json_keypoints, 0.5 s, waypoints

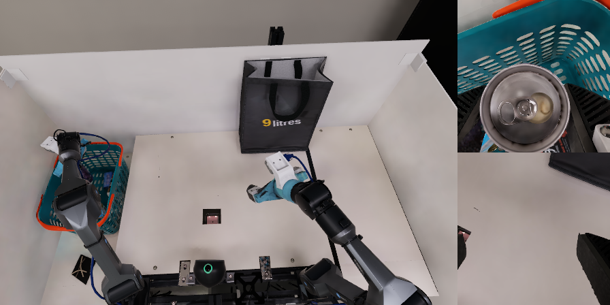R 264 -154 382, 57 27 -78, 42 -91 0, 95. L 454 583 221, 16 44 -88, 92 -40 -3, 57. Camera -87 -21 1114, 54 -2 -84, -5 -100 -1
{"right": {"points": [195.6, -185.6, 475.6, 239.8, -101.8, 382.3, 288.2, -205.6, 382.3]}, "left": {"points": [435.0, 530.3, 326.7, 489.2, 567.6, 219.2, 419.1, 598.3, 221.8]}}

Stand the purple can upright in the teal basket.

{"right": {"points": [195.7, -185.5, 475.7, 239.7, -101.7, 382.3, 288.2, -205.7, 382.3]}, "left": {"points": [435.1, 540.7, 226.9, 469.2, 588.0, 120.5, 435.7, 600.8, 121.6]}}
